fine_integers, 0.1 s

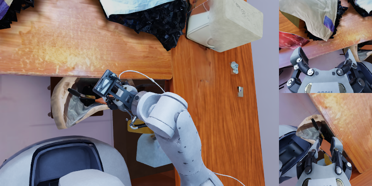R 383 -37 350, 37 35 -86, 81 -58 11, 36. L 452 342 495, 77 -22 -60, -28 -96 0, 126. Camera 308 202 1003, 9 -48 -87, -5 -87 48
38346,-3714,34975,-25589,-13568,-7677,3568,45227,34184,49476,26842,-3825,13328,12620

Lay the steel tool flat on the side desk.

38000,-580,33277,-25356,-14661,-7013,3120,45227,34184,49476,26842,-3825,13328,12620
